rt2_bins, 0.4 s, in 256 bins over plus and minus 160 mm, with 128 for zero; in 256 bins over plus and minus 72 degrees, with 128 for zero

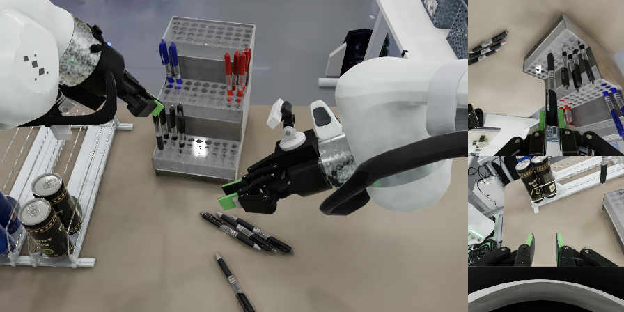R 386 1 174, 1 86 -52, 94 -19 -30, 29. L 524 132 243, 32 -48 -82, 83 55 0, 15. Camera 8 5 719, 65 -2 -76, 0 -100 2

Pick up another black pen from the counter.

0 109 125 104 96 141 111 174 170 131 103 127 128 132 255
